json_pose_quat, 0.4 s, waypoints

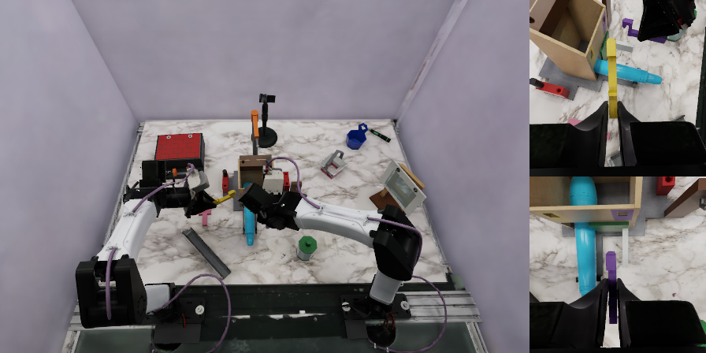R 268 16 121, 67 7 -74, 4 -100 -6, 10. L 274 182 170, 27 -88 -40, -95 -30 2, 9. Camera -158 45 954, 56 -2 -83, -2 -100 2
{"right": {"position": [0.268, 0.016, 0.121], "rotation": [0.034, -0.933, -0.008, -0.358], "gripper": 0.010}, "left": {"position": [0.274, 0.182, 0.170], "rotation": [0.329, 0.678, -0.490, 0.437], "gripper": 0.009}}

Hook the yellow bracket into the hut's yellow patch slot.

{"right": {"position": [0.284, 0.008, 0.110], "rotation": [0.004, -0.932, -0.010, -0.363], "gripper": 0.000}, "left": {"position": [0.277, 0.182, 0.174], "rotation": [0.328, 0.673, -0.493, 0.443], "gripper": 0.000}}
